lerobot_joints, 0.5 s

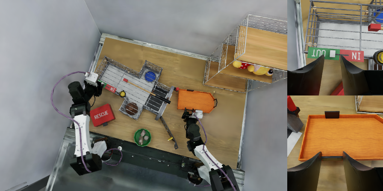R joints 31 85 22 45 24 6, 352 -174 80, 95 8 -29, 9 -100 2, 44. L joints 26 74 60 -22 31 21, 359 403 197, 85 -15 -51, -16 -99 1, 33. Camera 172 93 1117, 19 4 -98, 23 -97 0
{"right_j1.pos": 31.0, "right_j2.pos": 84.6, "right_j3.pos": 22.0, "right_j4.pos": 44.7, "right_j5.pos": 24.3, "right_j6.pos": 6.1, "right_grip.pos": 54, "left_j1.pos": 26.5, "left_j2.pos": 74.5, "left_j3.pos": 59.9, "left_j4.pos": -21.8, "left_j5.pos": 31.0, "left_j6.pos": 20.7, "left_grip.pos": 40}

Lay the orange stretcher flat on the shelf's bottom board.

{"right_j1.pos": 24.4, "right_j2.pos": 80.0, "right_j3.pos": 19.6, "right_j4.pos": 44.6, "right_j5.pos": 17.1, "right_j6.pos": 3.6, "right_grip.pos": 0, "left_j1.pos": 28.0, "left_j2.pos": 71.5, "left_j3.pos": 66.3, "left_j4.pos": -38.2, "left_j5.pos": 32.7, "left_j6.pos": 23.5, "left_grip.pos": 42}
